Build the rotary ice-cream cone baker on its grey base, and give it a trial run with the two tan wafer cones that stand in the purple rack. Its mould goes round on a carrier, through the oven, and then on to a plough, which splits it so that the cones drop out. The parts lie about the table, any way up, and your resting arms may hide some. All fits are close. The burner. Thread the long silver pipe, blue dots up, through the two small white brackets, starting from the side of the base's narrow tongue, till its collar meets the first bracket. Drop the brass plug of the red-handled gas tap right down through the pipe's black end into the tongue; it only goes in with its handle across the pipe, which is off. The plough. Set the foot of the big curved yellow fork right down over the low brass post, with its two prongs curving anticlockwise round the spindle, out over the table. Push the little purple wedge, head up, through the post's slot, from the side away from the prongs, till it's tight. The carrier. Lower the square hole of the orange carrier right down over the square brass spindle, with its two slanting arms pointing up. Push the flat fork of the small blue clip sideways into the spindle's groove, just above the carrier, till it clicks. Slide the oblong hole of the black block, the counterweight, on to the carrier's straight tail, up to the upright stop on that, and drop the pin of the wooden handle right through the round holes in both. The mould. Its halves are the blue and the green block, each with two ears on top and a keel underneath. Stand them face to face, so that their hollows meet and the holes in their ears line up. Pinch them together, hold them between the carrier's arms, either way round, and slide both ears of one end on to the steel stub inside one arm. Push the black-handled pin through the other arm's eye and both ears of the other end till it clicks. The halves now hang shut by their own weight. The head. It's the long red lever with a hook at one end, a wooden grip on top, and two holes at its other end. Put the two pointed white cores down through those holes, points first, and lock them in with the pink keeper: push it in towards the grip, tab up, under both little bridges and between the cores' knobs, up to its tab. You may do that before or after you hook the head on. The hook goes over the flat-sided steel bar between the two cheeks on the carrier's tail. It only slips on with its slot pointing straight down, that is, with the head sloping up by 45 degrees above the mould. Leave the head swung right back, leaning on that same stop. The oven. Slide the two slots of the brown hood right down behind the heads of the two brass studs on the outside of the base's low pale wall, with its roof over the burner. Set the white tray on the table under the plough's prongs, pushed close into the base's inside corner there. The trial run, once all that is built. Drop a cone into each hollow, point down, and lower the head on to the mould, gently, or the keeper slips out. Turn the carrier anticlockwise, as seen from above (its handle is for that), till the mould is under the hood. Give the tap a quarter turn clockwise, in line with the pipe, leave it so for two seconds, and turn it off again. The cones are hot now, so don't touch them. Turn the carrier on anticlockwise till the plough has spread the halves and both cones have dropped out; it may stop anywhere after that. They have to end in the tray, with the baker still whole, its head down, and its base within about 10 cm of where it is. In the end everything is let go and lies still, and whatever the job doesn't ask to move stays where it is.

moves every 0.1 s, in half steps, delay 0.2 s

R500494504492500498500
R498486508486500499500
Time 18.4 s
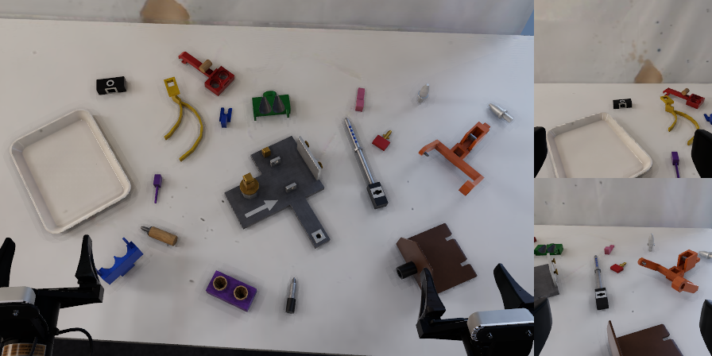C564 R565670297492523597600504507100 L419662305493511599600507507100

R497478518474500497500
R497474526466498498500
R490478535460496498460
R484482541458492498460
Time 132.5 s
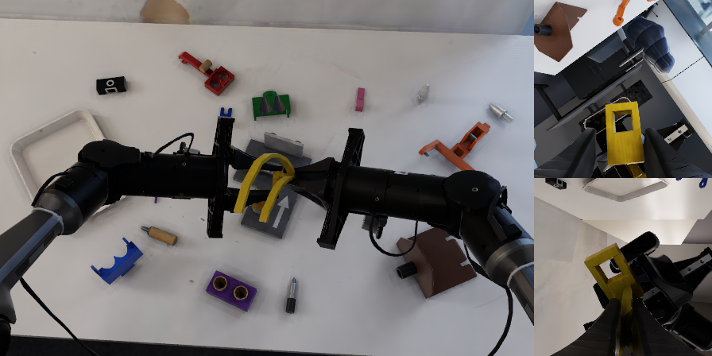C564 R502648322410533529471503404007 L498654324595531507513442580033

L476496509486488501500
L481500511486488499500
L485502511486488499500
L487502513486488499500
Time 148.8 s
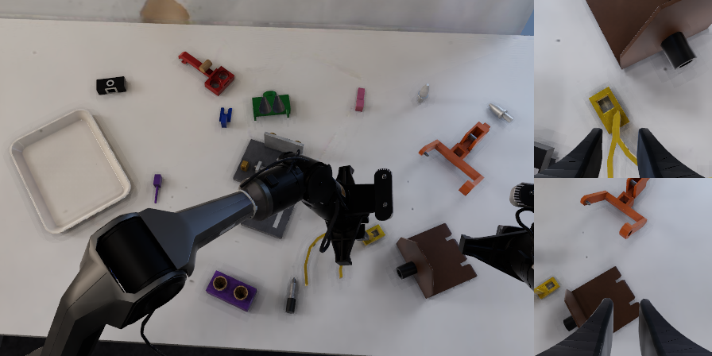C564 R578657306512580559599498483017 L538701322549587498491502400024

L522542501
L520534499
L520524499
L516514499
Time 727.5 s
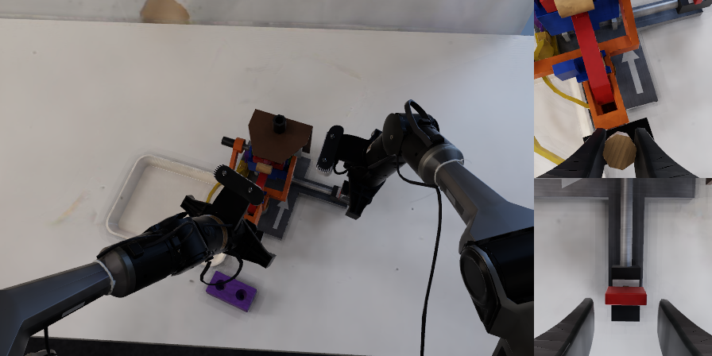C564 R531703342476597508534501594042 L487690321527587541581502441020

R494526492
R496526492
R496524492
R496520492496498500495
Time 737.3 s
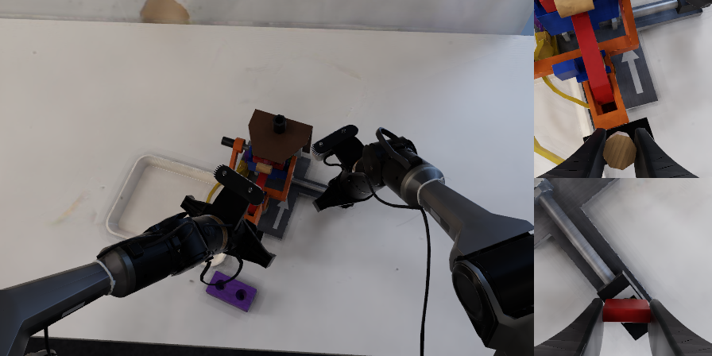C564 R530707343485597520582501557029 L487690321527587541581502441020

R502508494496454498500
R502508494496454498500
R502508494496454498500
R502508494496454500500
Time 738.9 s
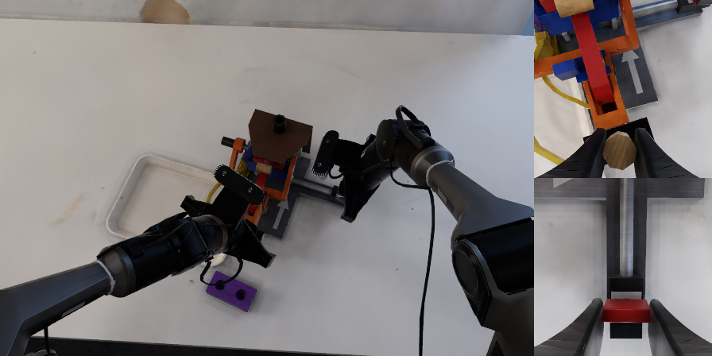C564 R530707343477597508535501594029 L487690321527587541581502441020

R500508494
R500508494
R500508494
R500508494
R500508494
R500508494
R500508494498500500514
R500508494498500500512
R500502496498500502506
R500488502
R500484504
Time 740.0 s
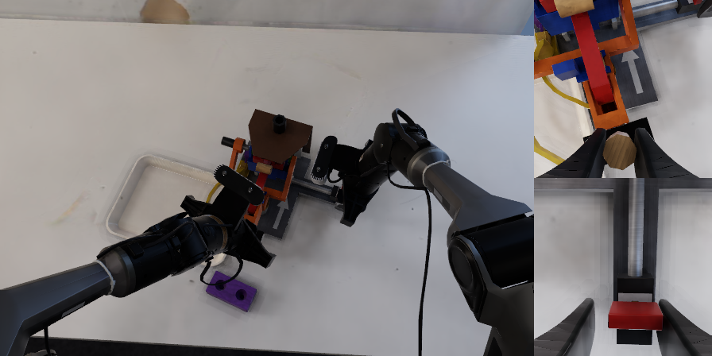C564 R530710341478597504534504594041 L487690321527587541581502441020

R500484506
R506460504 L508500500
R510438499 L516502497500502500500
R524414497506508502500 L526500495
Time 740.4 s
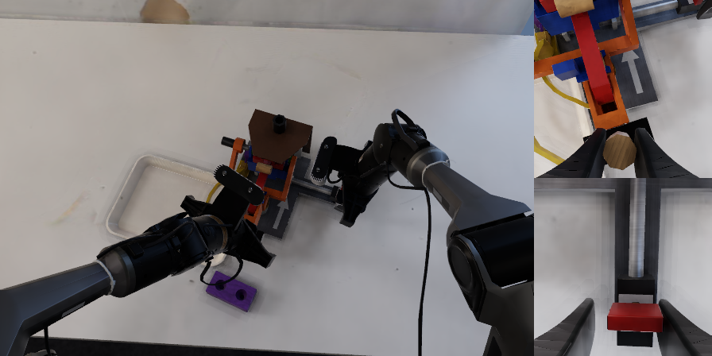C564 R530710341477597504534504594041 L487690321527587541581502441020

R538396498510516501500 L536500492500504498500
R540402498510520501500 L538500494
R550410493512528501500 L542500498500506498500
R559414487512534501500 L546500500500506498500
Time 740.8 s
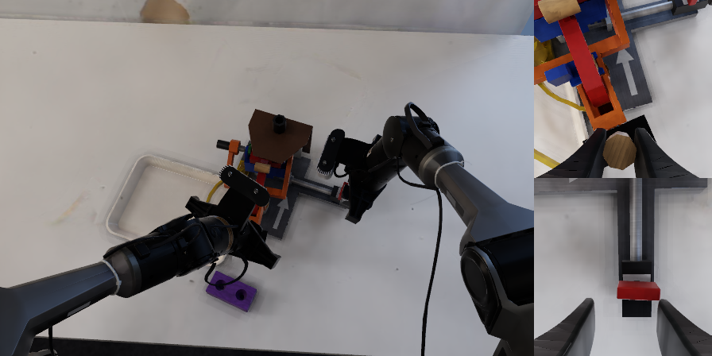C564 R533699340477597507539503592041 L490690320528587540581502441020

R553428487512530501500 L540500500500506498500
R555428485514534501500 L542500504500506498500
R559426481514538501500 L546500508500506498500
R549436485512532501500 L540500508
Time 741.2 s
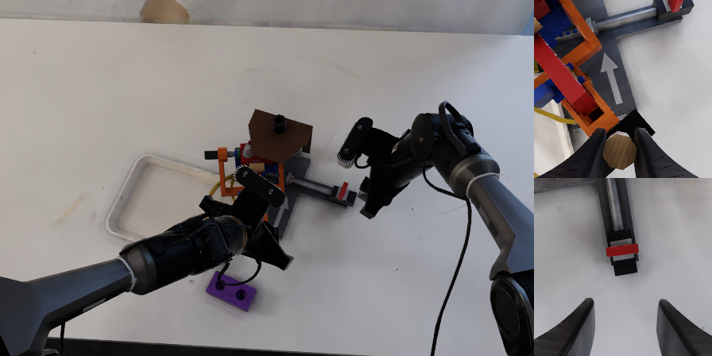C564 R540690338479597514554500584041 L495690320528587539579502439020

R551434481514534501500 L541500512502506498500
R557430473516538503500 L543498516502506498500
R547442477514530503500 L535500514502506498500
R549440475514532503500 L537500518502506498500
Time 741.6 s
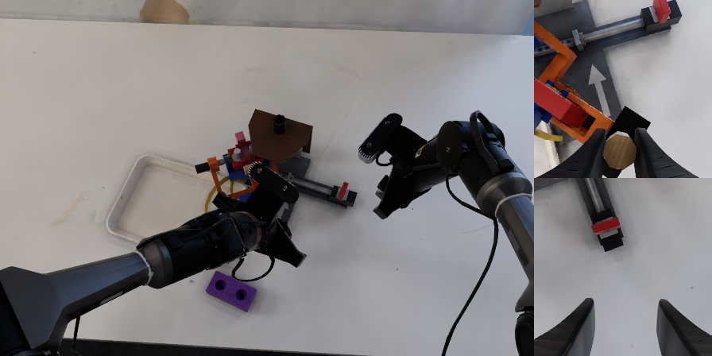C564 R548682334481596522569497572041 L500690322529587539578502437020

R554438469516538503500 L539498524502508498500
R562432459518546505500 L542498532502508498500
R566432454520548505500 L540498536500508498500
R561436451520548505500 L536498542500506498500
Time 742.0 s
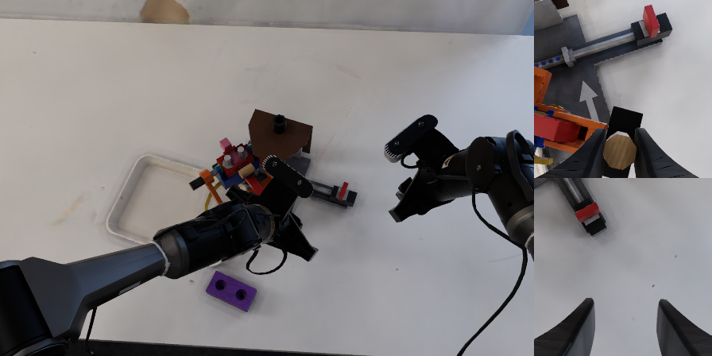C564 R555675330485594531582495556041 L505690325530587538576502435020

R559442449520548505500 L534498546502506498500
R557446447520548507500 L531498550504506496500
R557450445520548507500 L527498553504508496500
R553454443522546507500 L521498555504508496500
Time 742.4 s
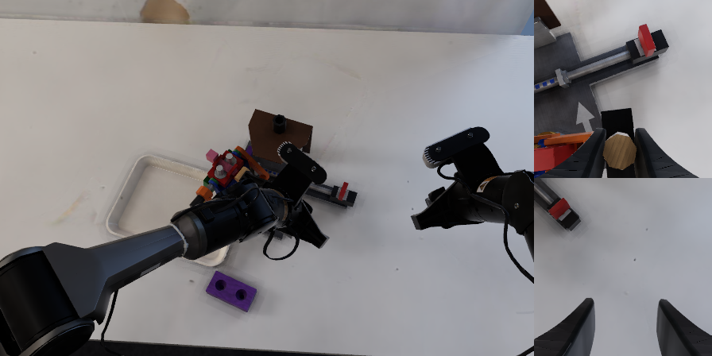C564 R564668322492591542595494532041 L509690330531588536574502432020

R547458445522544507500 L515498555504506496500
R536466460518532505500 L510498546504504498500
R530470466516528503500 L506498542504504498500
R528474468516524503500 L502498540504504498500
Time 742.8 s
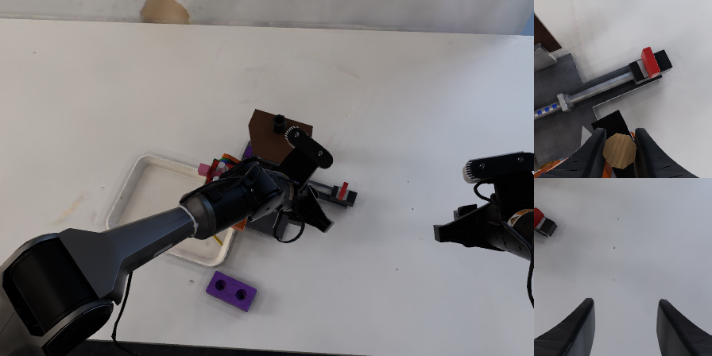C564 R571663314499587550600496508041 L512690336533588534571500430020

R526476469514524503500 L500498538506504498500
R522478471514520501500 L500498536506502498500
R517480481512514501500 L500498530
R515482483510512499500 L500498530
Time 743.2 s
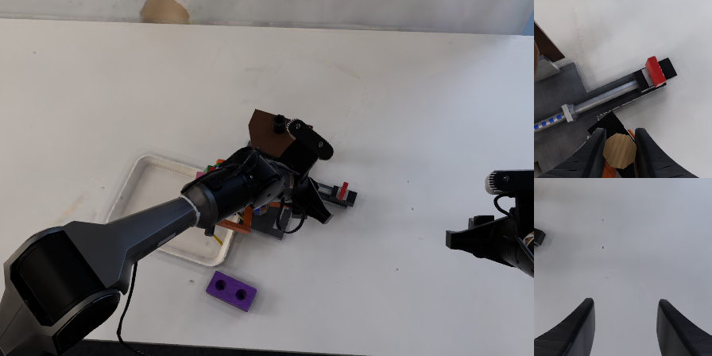C564 R574661310503584554600499497041 L512690338534588533570500429020

R515480483510512499500 L498498532
R515480479512514501500 L496498534506502500500
R513482481512512499500 L496498532
R513484483510510499500 L495498528
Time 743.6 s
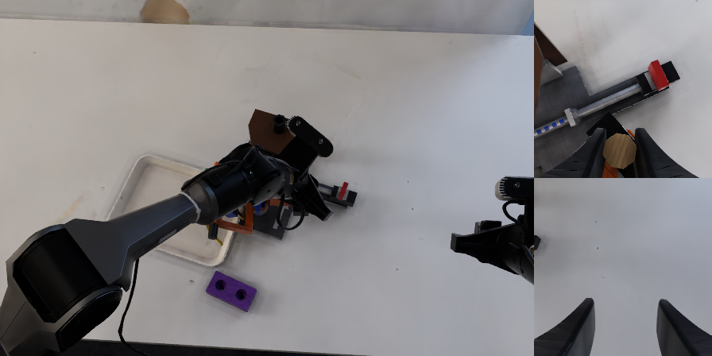C564 R575661308505583556600500491041 L512690340534588533570500428020

R513482483510510499500 L497498524
R511482487510508499500 L497498524
R507484490510506499500 L495498524
R506486492508504498500 L495498524
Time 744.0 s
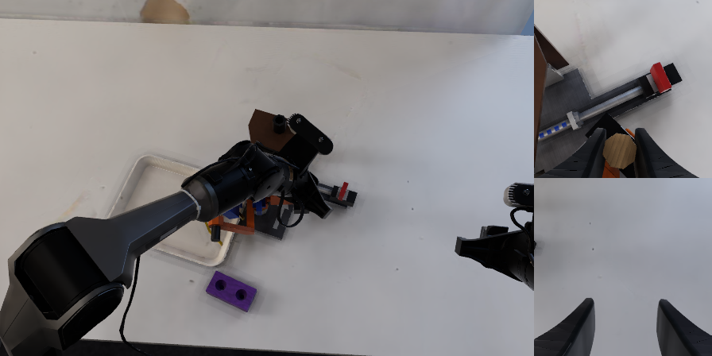C564 R577660306507582557599501486041 L512690340534588533569500428020

R504484494508502498500 L497498522
R504484496508502498500 L497498522
R504484496508502498500 L495498524
R504484496508502498500 L497498522
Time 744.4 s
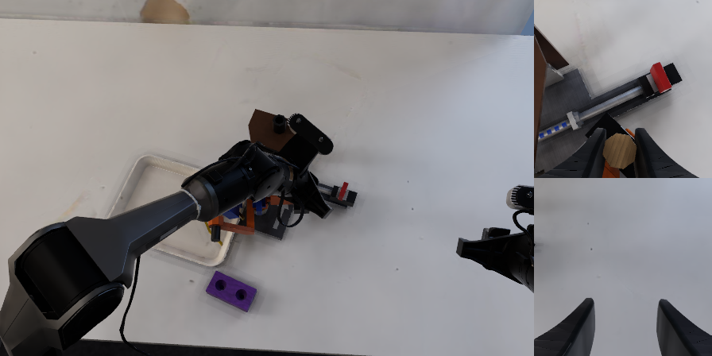C564 R577661306507582557599501485041 L512690340534588533569500428020

R506484496508502498500 L497498522
R506484496508502498500 L495498524
R504484496508500498500 L497500522
R504484496508500498500 L497498522
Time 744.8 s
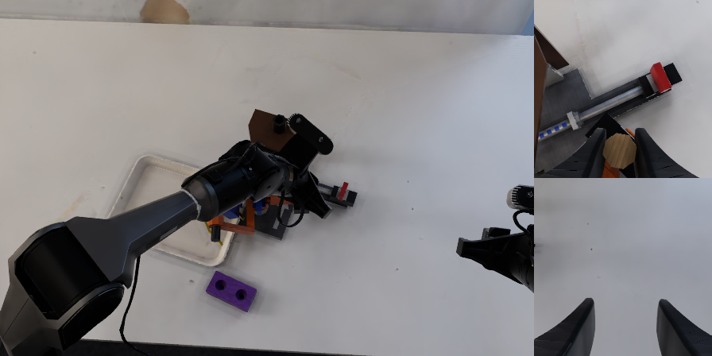C564 R577661306508582557599501485041 L512690340534588533569500428019

R504484496508500498500 L495498522
R504484496508502498500 L497498522
R504484496508502498500 L497498522
R502484496508502498500 L497498522
R502484496508502498500 L495498528
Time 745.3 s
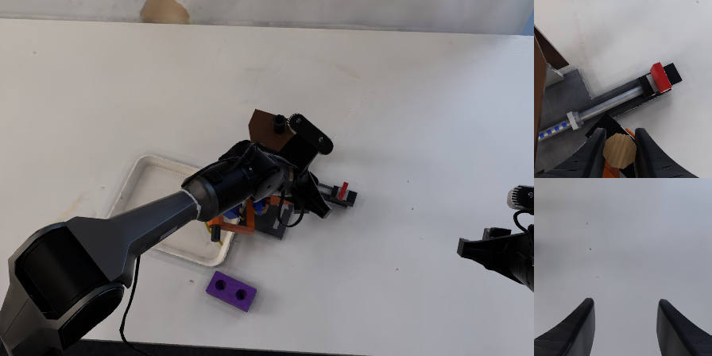C564 R577661306508582557599501485041 L512690340534588533569500428019

R504484496508502498500 L496498534
R504484496508500498500 L496498534
R504484496508500498500 L496498532
R502484496508500498500 L495498524
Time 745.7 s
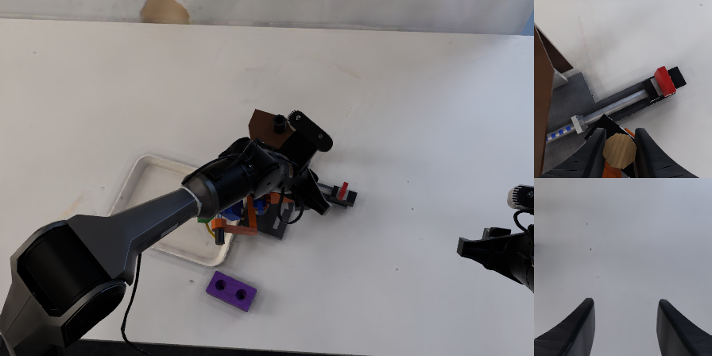C564 R577661306508582557599501484041 L512690343534588534569501428019

R504484496508500498500 L497498516
R504484496508500498500 L499498512
R504484496508500498500 L499498512
R502484496508502498500 L499498512
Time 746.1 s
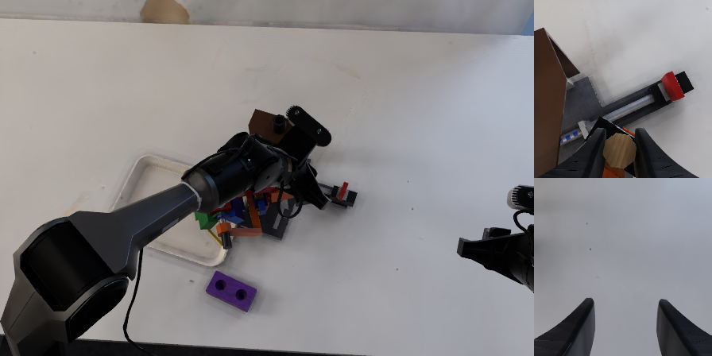C564 R577661306508582557599501485041 L512690344534588534569501428019

R502484496508502498500 L499498512
R502484496508502498500 L499500512
R504484496508500498500 L499498512
R504484496508500498500 L498498508
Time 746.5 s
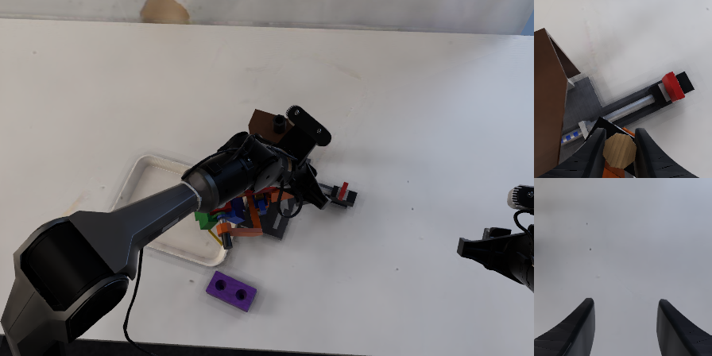C564 R577661306508582557599501484041 L512690345534588534569501428019

R504484496508500498500 L500498506
R504484496508500498500 L500498506
R502484496508500498500 L500500506
R502484496508500498500 L500498506
